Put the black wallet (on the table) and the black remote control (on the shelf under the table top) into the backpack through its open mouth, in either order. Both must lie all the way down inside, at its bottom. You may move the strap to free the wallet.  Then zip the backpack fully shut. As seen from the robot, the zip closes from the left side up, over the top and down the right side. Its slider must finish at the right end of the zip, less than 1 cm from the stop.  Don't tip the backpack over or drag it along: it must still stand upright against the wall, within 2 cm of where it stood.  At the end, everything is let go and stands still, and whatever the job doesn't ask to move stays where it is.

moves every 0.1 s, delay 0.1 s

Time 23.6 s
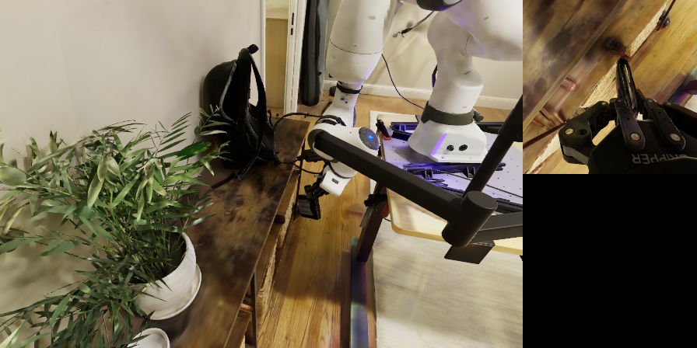C539 R545667423473591531591513540022e569500399

R462539514503480502490
R461542515504478503490
R462535512504481504490
R462538513505479505490
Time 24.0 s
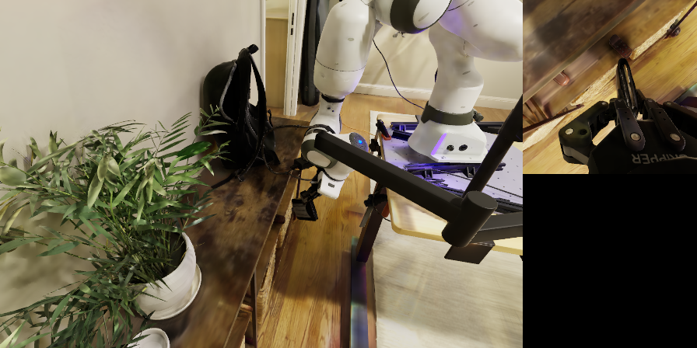C539 R541678429471592528581508558022e564511403

R462541513506476506490
R465533507504481507490
R467537507505480507490e489536516
R468538507505478508490e490538517
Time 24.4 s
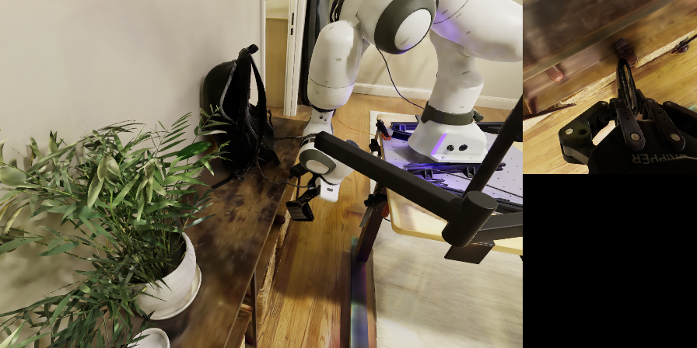C539 R539686434467591526570505571022e561519405

R469531504504482508490
R472531505504482508490
R473530502505482509490
R473529500505482509490
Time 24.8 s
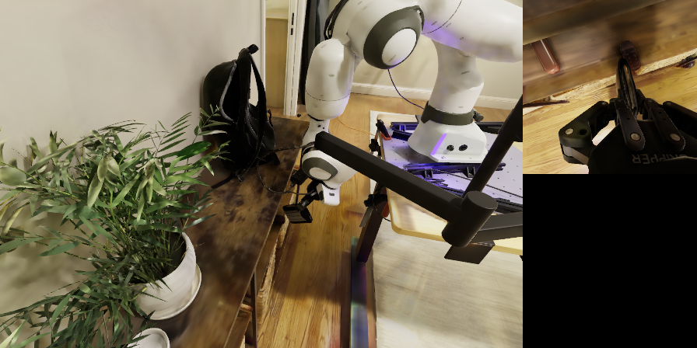C539 R538694438462589524557502582022e559527408

R474523497503486509490e497524510
R475520495503488509490e498522509
R476517494503489509490
R476515495503490509490
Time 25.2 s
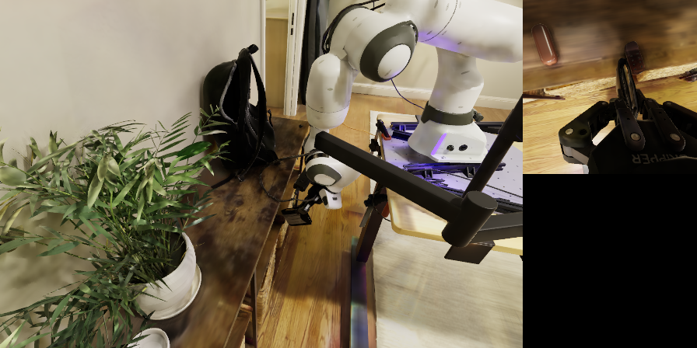C539 R538701439457587522546500589022e559533408

R476514495502490508490
R476513495502491508490
R476513494502491509490
R476512495502491509490
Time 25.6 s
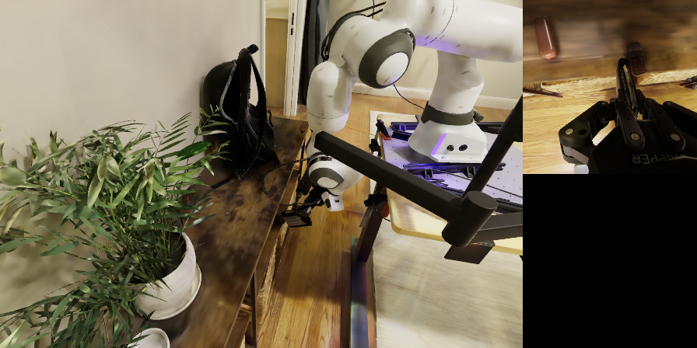C539 R538704440454586521539499592022e559537408

R477511494502492508490
R476508493501494508490
R475505492501495508490
R474503491500496508490
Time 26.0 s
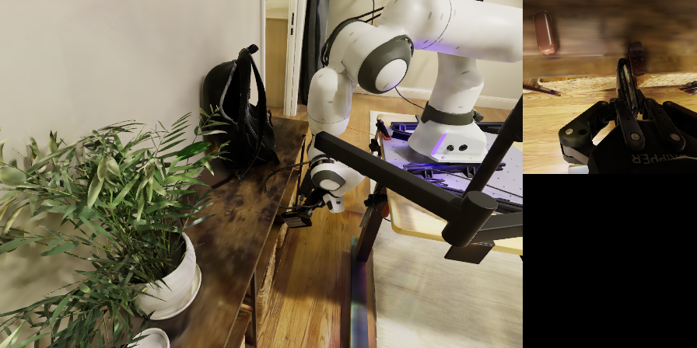C539 R539706441452586520535498594022e559539408

R474501491500496507490
R475501491500497507490
R479501492500497506490
R487502495500498504490
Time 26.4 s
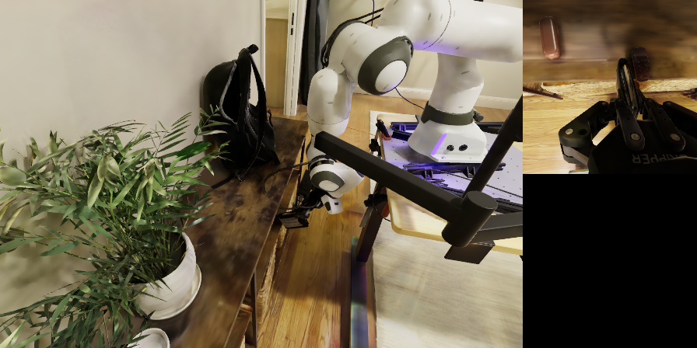C539 R535706439448584519533499594022e559540408

R495502498
hold
hold
hold
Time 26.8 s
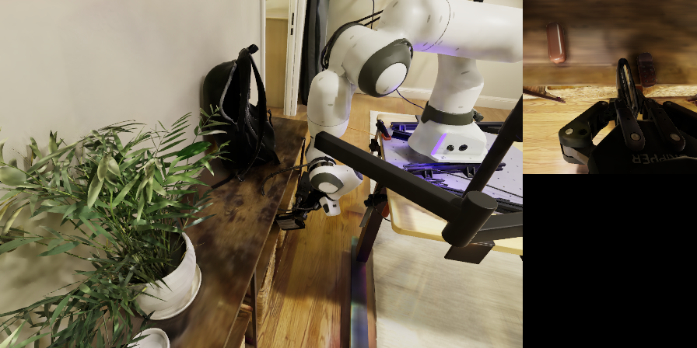C539 R532707438446582518531500595022e559541408

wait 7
R499499503498504502490
R498501505496508504490
R497502509492514507490
R497505512489518510490
R498507516487521511490
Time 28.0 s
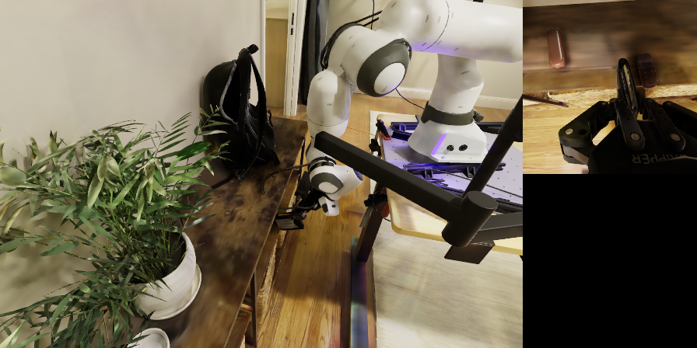C539 R531707439444581518537505593022e559542410

R499508517486522512490
R500509517485523512490e499514516
R499509515485522512490e501516510
R498510513485522512490
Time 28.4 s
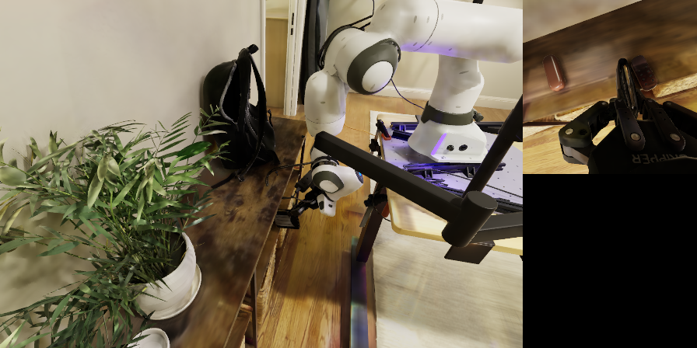C539 R530708444438576520553521582022e558544416

R496510511485521513490
R495511513485522513490
R496511515485523513490e503520506
R496512517485523512490e504521503
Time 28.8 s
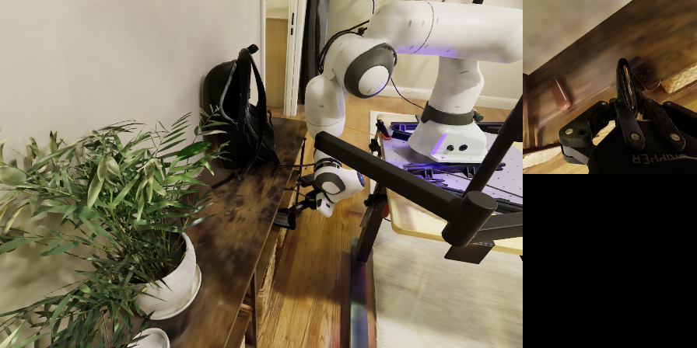C539 R528710447434571522564539566022e558547419

R495512516485522513490
R494512515485522513490
R494512517486522513490
R493513520486523513490e505522505
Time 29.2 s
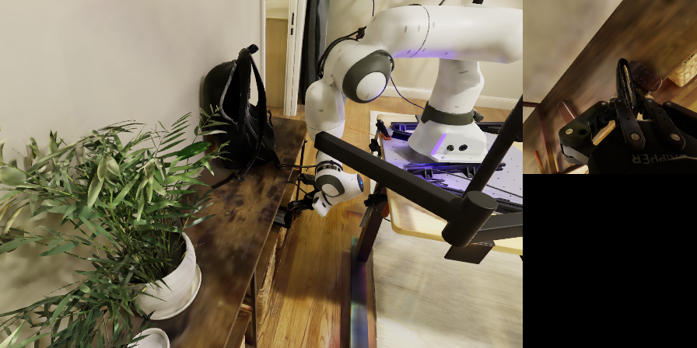C539 R527711450430567526570555546022e558551420

R491513521485523513490e506522505
R487514523485522513490
R483515524486521514490
R477517531487520513490
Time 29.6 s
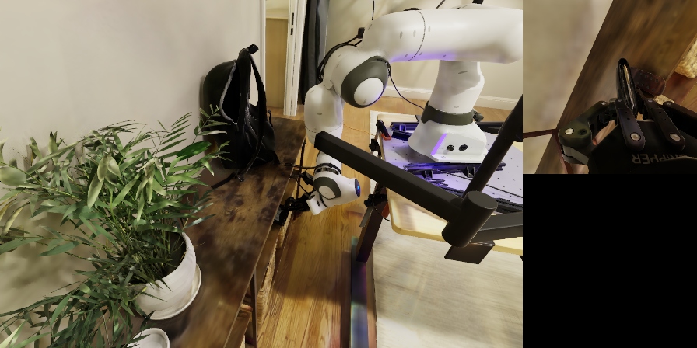C539 R524713455429563532570568522022e559555423

R472518536488520512490e509528518
R473520533490516507490e508526516
R475522527492513502490
R482523516494508496490
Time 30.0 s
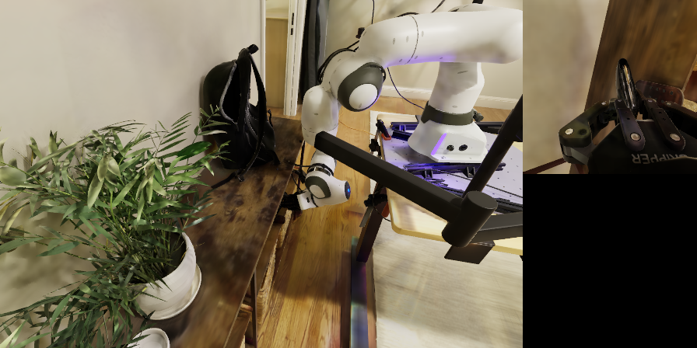C539 R516716464429559538565576504022e560560428

R488524510495505493490
R486520507497502494490
R500500500500500500490
R500500500
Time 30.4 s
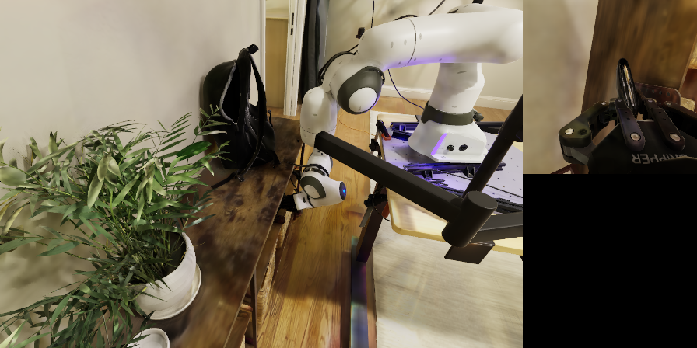C539 R516720466433563539568574497022e561562429

R497493502
R497493502
R497493502
R498493501
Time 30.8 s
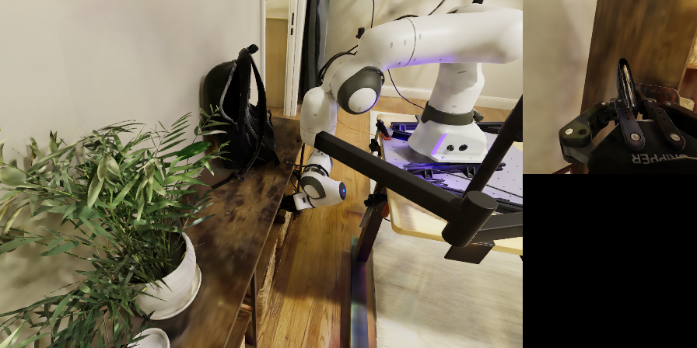C539 R516720466433563539568574497022e561562430

R498494501
R498497502500499502490
R497500502500499504490
R496503502500499504490
R495506502499499504490
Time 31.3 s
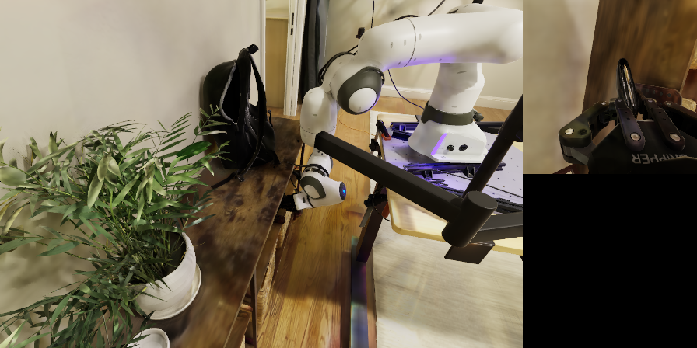C539 R515719466432561540566575498022e561562429

R494508503498499502490e505512493
R491510504498499500490e505512493
R489511504498499498490
R487512504498499496490
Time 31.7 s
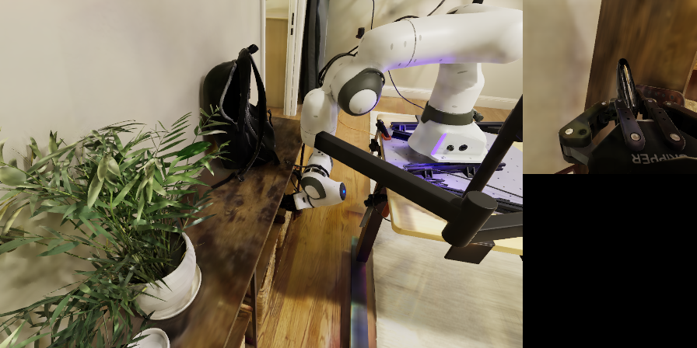C539 R515719467431561539566575498022e562563429

R485511504498499496490
R482509505499499496490
R483507504
R484506502
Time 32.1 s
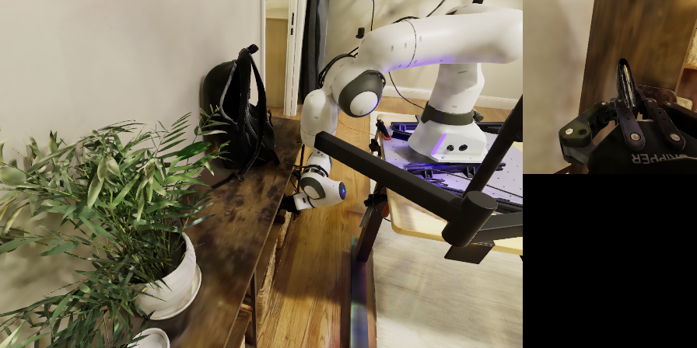C539 R517721466434564539568573496022e562563428

R486505500
R489505498
R489505498
R492505496
R494505494e503506488
R496504493e503506486
R498504491
R501504490
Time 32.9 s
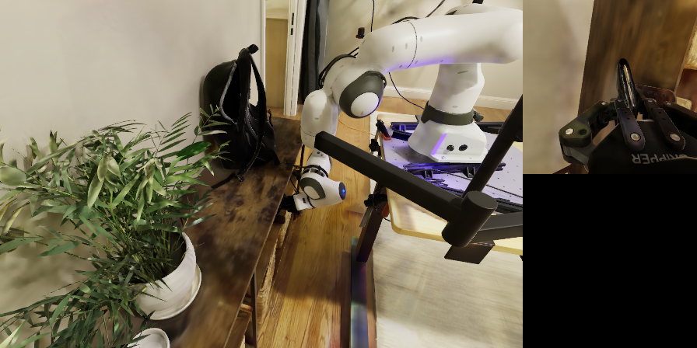C539 R517721466434564539568573497022e562564428

R502504492
R503504496
R504504499
R505504501
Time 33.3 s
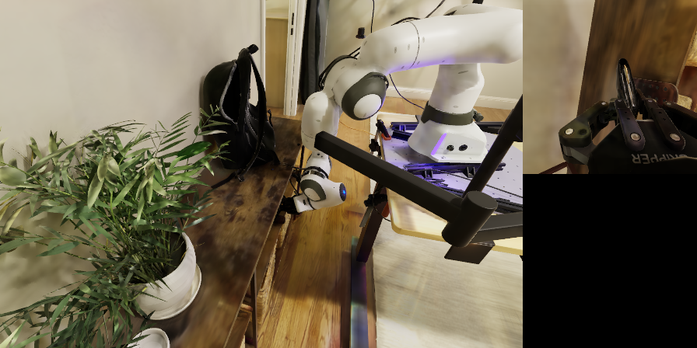C539 R516721463433564537568573499022e562564425

R505504502
R505504501
R503504500
R503504499
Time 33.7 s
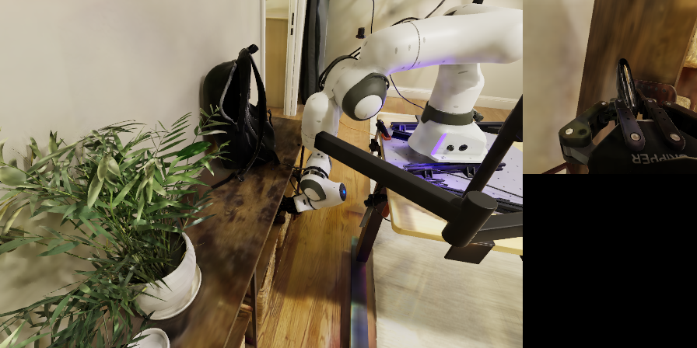C539 R517721464433564538569573499022e562564425

R502504499
R502504499
R502504499
R501503499
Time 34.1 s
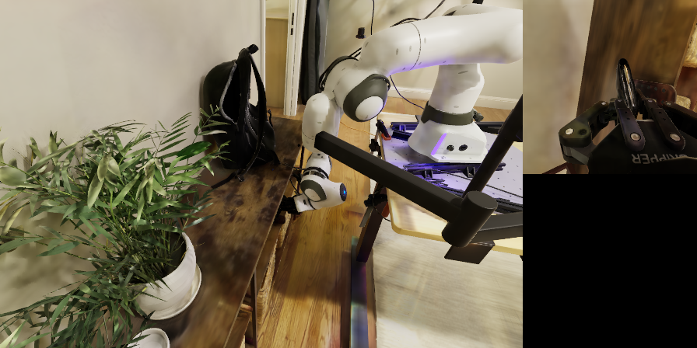C539 R517721464433564538569573498022e562564424

R502503499
R502503499
R502503499
R502502499
R502502500
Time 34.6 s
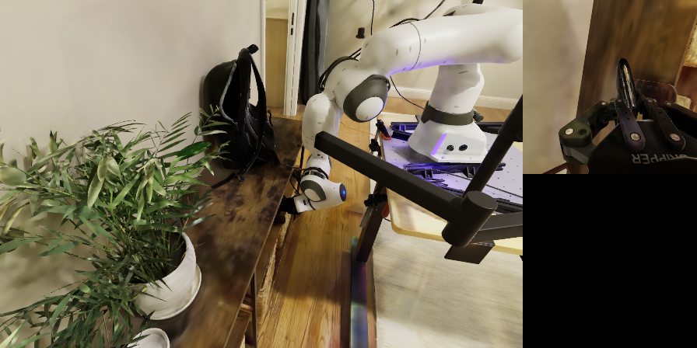C539 R517722464433564538569573498022e562564424

R502502500
R502502500
R502502500
R502501500
R502501500
R502501500
R502501500
R502501500
R498500502
R495498504
R492499506
R490499508
R490499509
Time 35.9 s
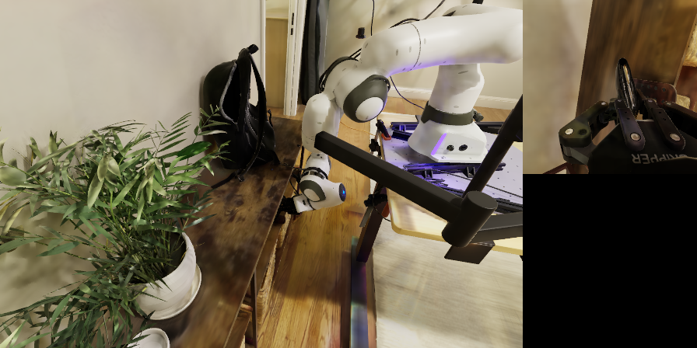C539 R517722463434565538569572498023e563565424

R487500510
R485501512
R484501512
R483501513
R500500500
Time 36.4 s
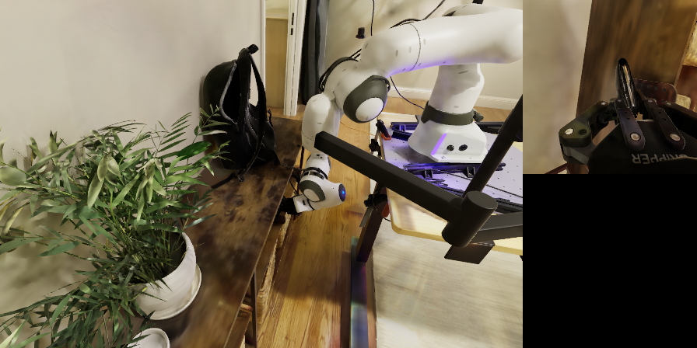C539 R517722464434565538569572497023e563565424

R500500500500500500490
R504499498
R504499498
R505498498496504502490
R505498498492508503490
R504498499487512505490
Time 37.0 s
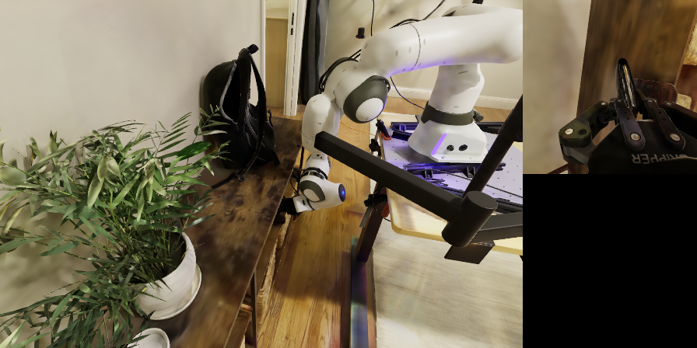C539 R517723464434565538568573493023e563565425

R503498500484515506490
R500498501484515506490
R498499503484514505490
R495501504487510504490
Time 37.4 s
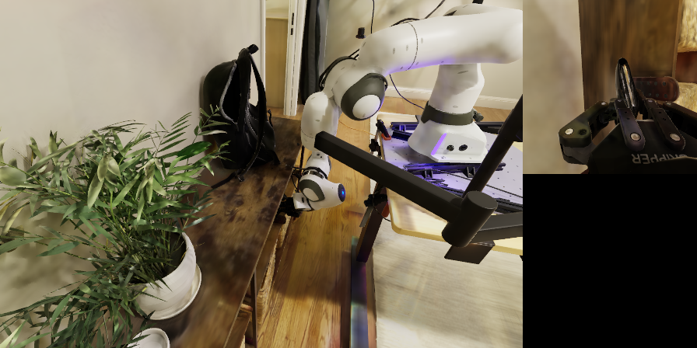C539 R517723464435566538560575473023e562565428

R493502505490507502490e500500510
R491503504494504501490e501503504
R490504502496502501490
R491504501
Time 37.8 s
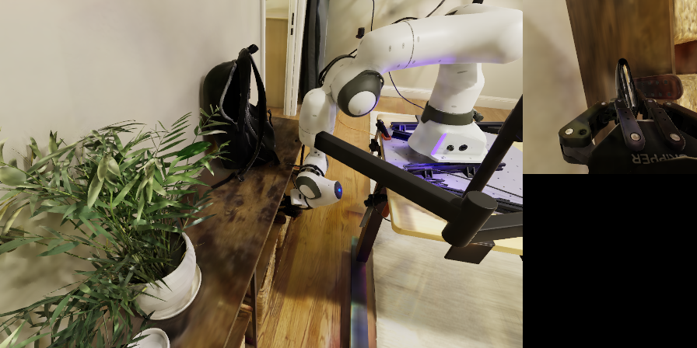C539 R516724466437568538558573464023e562564431

R492504501
R494504499
R497504497
R499504494e503506490
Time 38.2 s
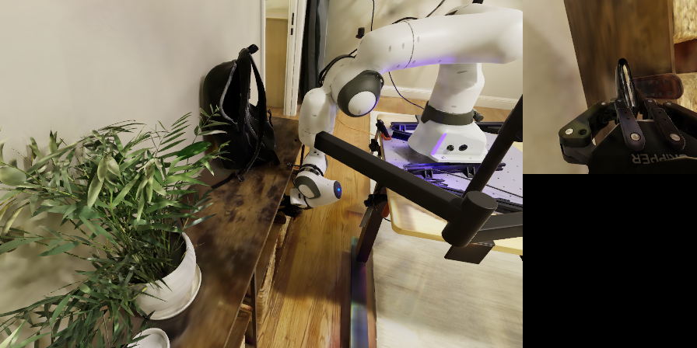C539 R516724466438568538557573463023e562564431

R501504491e503505488
R501504491
R503503489
R504503486
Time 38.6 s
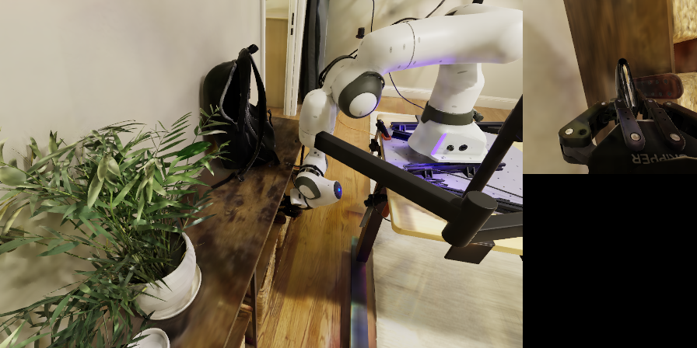C539 R516724465437568538557573462023e562565430

R505503485
R507503484
R509503482
R509502482
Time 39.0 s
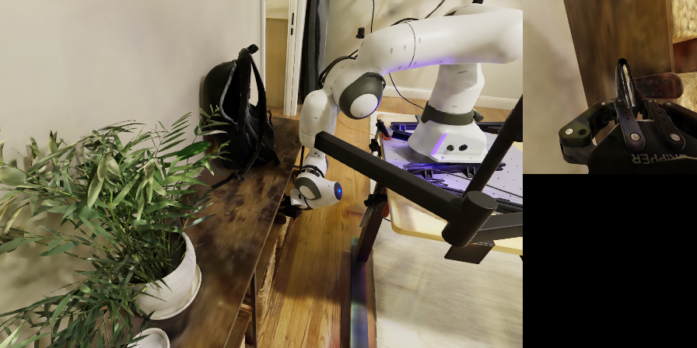C539 R516724465437568539556574462023e562565429

R509502482
R508502483
R508502483
R508502484
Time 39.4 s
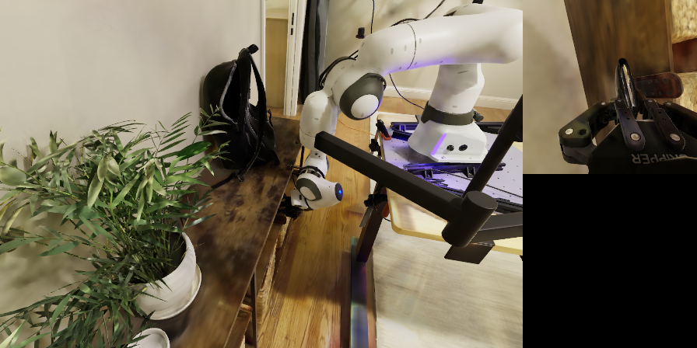C539 R517724465437567539556574463023e563565428

R508502484
R508502484
R507502484
R507502485
R507502485
R507502485
R507502485
R507502485
R507502485
R507502485
R507502485
R506496490496504505490
R506490495493510511490
R504489494489514514490
R501489495486516515490
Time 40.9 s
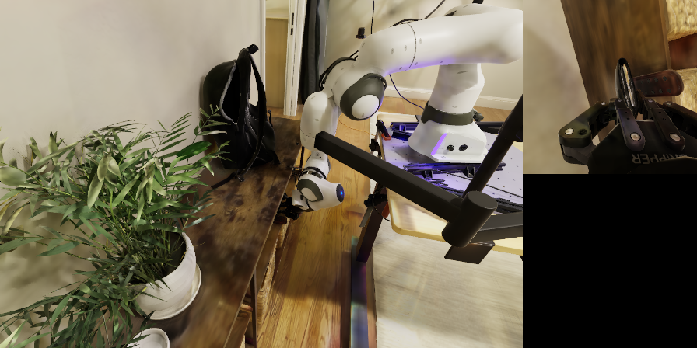C539 R518724464436566539551574457023e563565428

R495488496484517516490
R491487498483517516490e496492508
R487486498483516516490e496492507
R483485497483515517490
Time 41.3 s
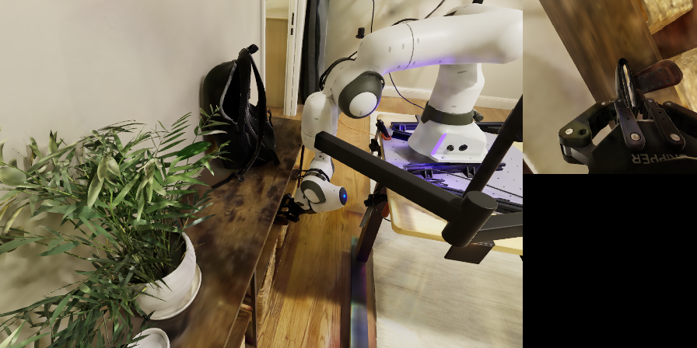C539 R519725463436565540532571437023e563566430

R480484497482515518490
R477483498482515518490
R474482500482515518490e496491507
R472480502483515518490e496490507
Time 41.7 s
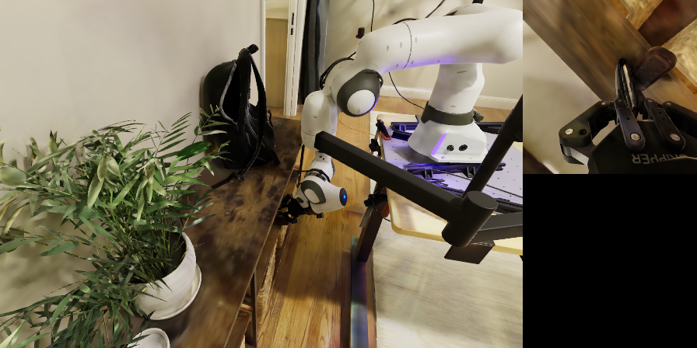C539 R519725462435565540512560421023e563566432

R469479501483514519490
R468478500483514519490
R468478500483514519490
R469478501485512518490
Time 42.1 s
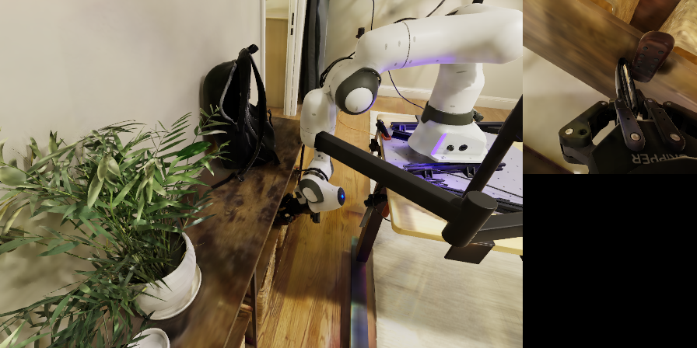C539 R516724462434564540490545411023e563565434

R471478501487510516490
R472478502489508515490
R472478502490508514490e498489523
R472477502490508514490e499489525
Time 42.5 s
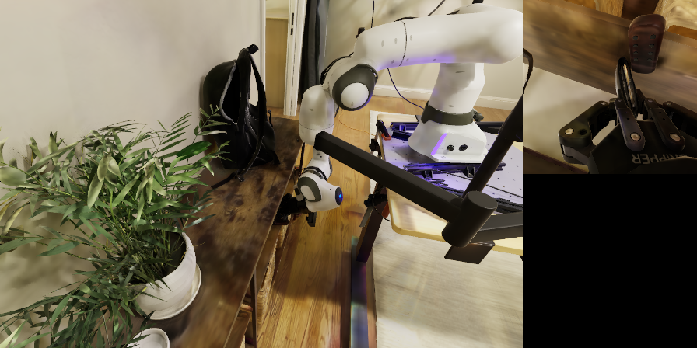C539 R512723463432562539474530408022e563565439

R474477503492506512490
R478478504496504510490
R480479504499501508490
R482479501501499507490
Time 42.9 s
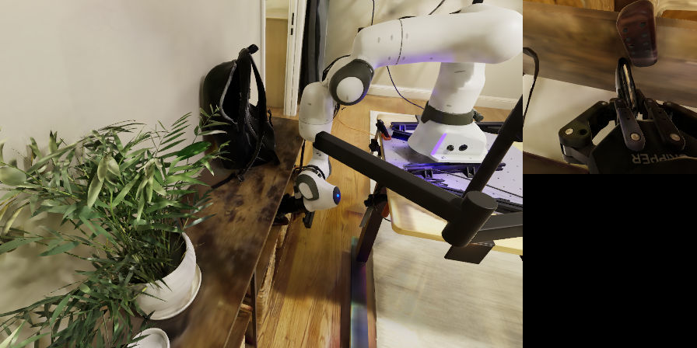C539 R510722463432562540465521408022e563565444

R482480500501498507490
R482480500501498507490
R486482501501498505490
R492486501501499503490
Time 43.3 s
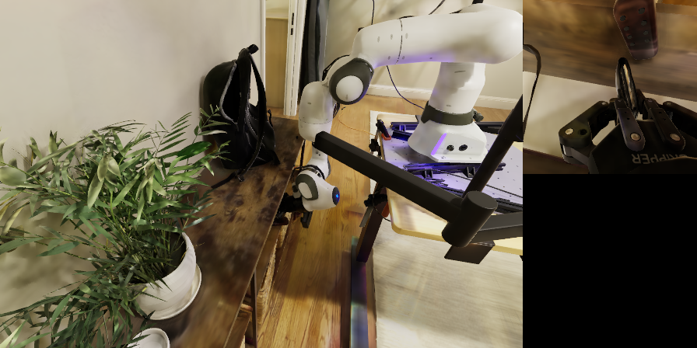C539 R506719463428558539465519408022e563564444

R498491501
R502495500
R504499500
R503501500
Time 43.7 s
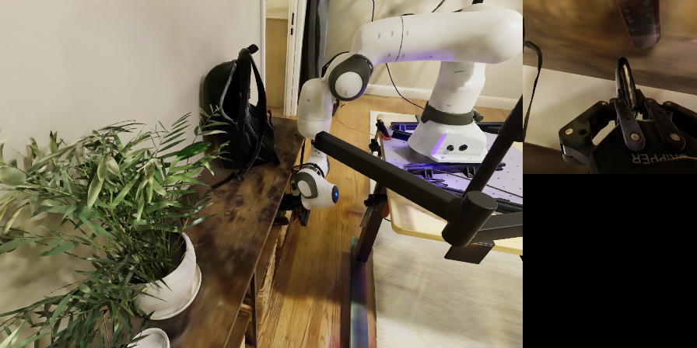C539 R505717463428557539465519408022e562562444

R501502500
hold
hold
hold
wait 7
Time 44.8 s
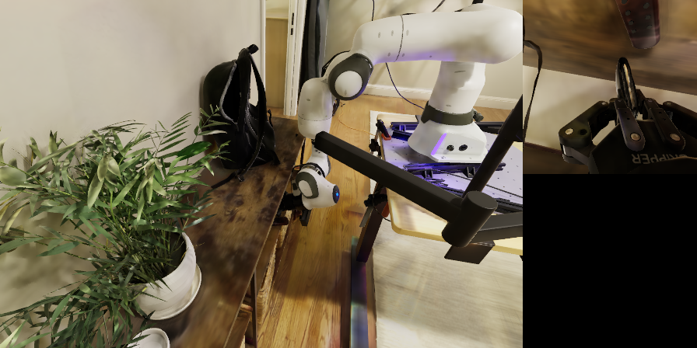C539 R506717463428557539465519408022e562562445

hold
R501502500
R501502500
R501502500
R501502486503497495490
R501502473505494491490
R503502461506493489490
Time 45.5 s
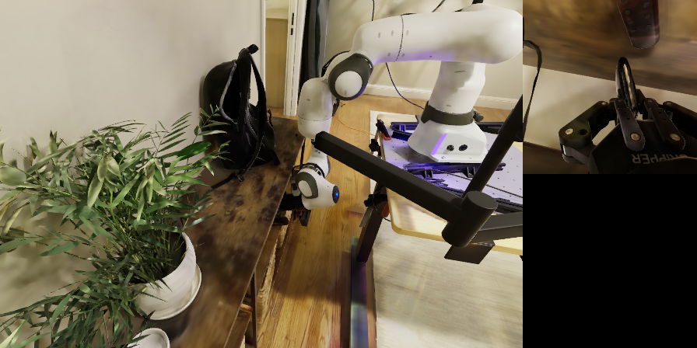C539 R506717462428558539467520408022e562562444

R504500455506493489490
R506500455505495492490
R508499457503497494490
R509507470502499496490
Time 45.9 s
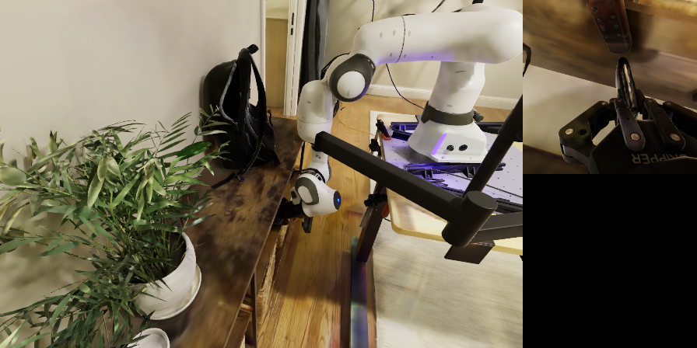C539 R506719447430561536475526407022e562562439

R510515483502500497490
R510518499503501497490
R507519510503501498490
R504514516503501498490
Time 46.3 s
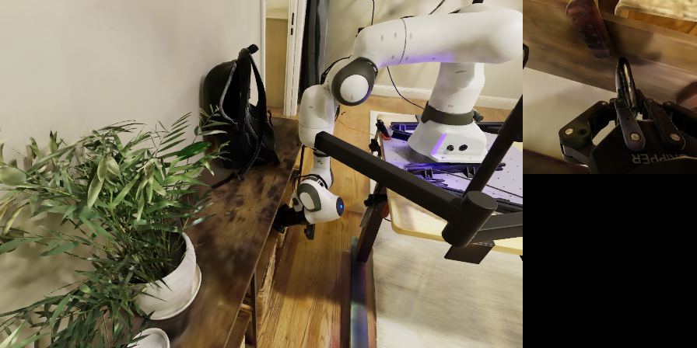C539 R508721443430562535476526406022e562564436

R502509519502501498490
R501505520
R502505523e502503499
R503506520e501503499
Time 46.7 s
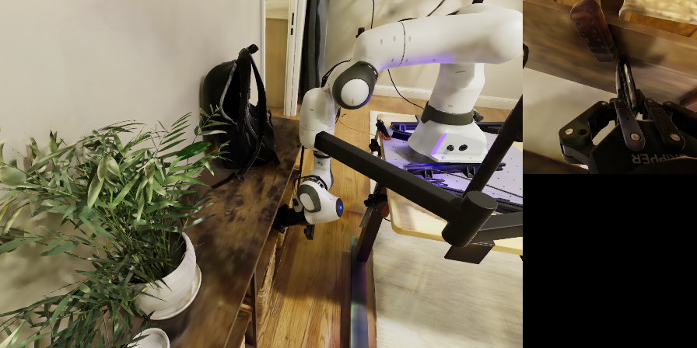C539 R508723446430562536476528407022e563566437

R504506516
R505506513
R506506512
R507506515
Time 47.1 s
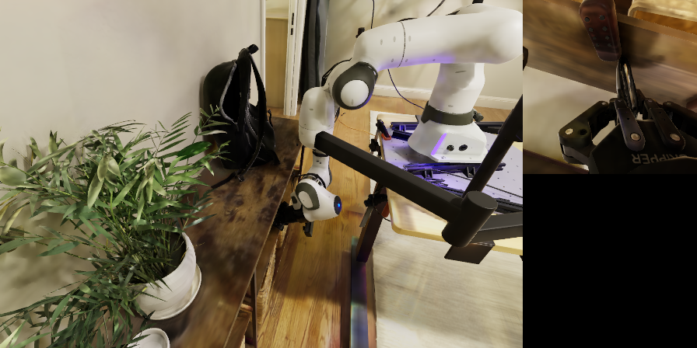C539 R507723449430562537476528407022e563566437

R507506516
R507505514
R507505511
R506505509
